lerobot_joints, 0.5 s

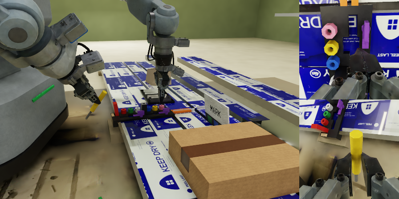R joints -78 15 -11 122 70 -15 -2, 239 -129 231, 29 63 -72, 51 -74 -44, 13. L joints 3 -61 64 -81 -148 15 -70, 428 105 138, -2 5 -100, 26 -97 -6, 0. Camera 379 -722 448, 1 94 -34, 100 -1 0
{"right_j1.pos": -77.9, "right_j2.pos": 15.1, "right_j3.pos": -11.4, "right_j4.pos": 122.0, "right_j5.pos": 69.6, "right_j6.pos": -14.6, "right_j7.pos": -2.0, "right_grip.pos": 12, "left_j1.pos": 3.0, "left_j2.pos": -61.2, "left_j3.pos": 64.4, "left_j4.pos": -80.8, "left_j5.pos": -148.5, "left_j6.pos": 15.3, "left_j7.pos": -70.0, "left_grip.pos": 0}

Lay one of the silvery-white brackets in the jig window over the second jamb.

{"right_j1.pos": -77.5, "right_j2.pos": 14.2, "right_j3.pos": -13.2, "right_j4.pos": 120.2, "right_j5.pos": 51.3, "right_j6.pos": -4.3, "right_j7.pos": -11.7, "right_grip.pos": 0, "left_j1.pos": 3.3, "left_j2.pos": -51.8, "left_j3.pos": 62.5, "left_j4.pos": -82.7, "left_j5.pos": -147.6, "left_j6.pos": 24.2, "left_j7.pos": -66.3, "left_grip.pos": 5}
